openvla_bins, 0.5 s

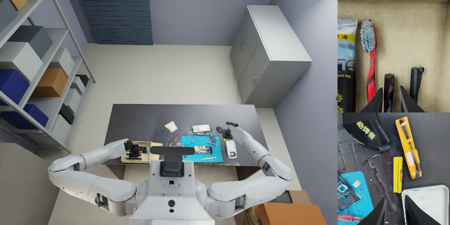R 484 206 1506, 2 41 91, 99 14 -8, 23. L -251 346 1454, 24 53 81, -3 84 -54, 21. Camera 1424, 0 -55 -83

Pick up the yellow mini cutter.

128 128 128 128 128 128 65 131 95 76 128 128 128 58
